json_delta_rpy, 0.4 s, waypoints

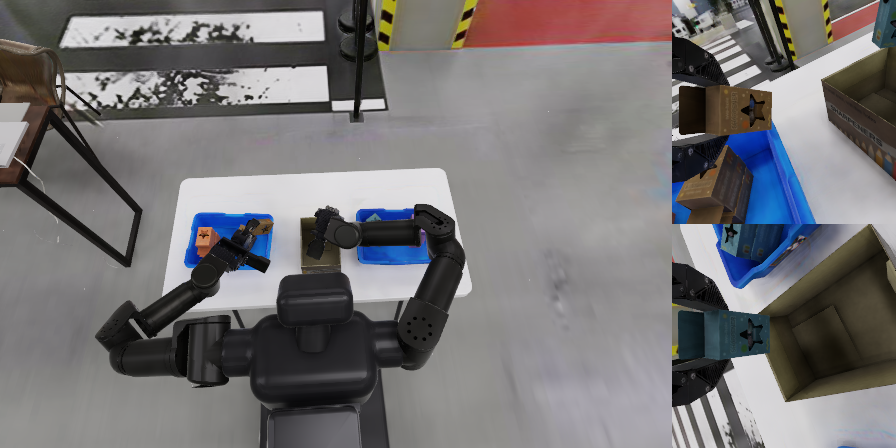R 524 -63 199, 58 -8 -81, 36 91 17, 50. L 498 219 176, 74 -22 -63, -49 46 -74, 50. Camera -140 -38 1397, 46 -3 -89, -5 -100 1

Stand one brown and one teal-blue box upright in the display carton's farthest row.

{"right": {"position": {"x": 3.8, "y": 16.0, "z": -4.7}, "rotation": {"roll": -12.4, "pitch": 4.8, "yaw": 9.9}, "grip": 0.44}, "left": {"position": {"x": 1.9, "y": -8.0, "z": 3.4}, "rotation": {"roll": 10.5, "pitch": -1.2, "yaw": -8.0}, "grip": 0.43}}
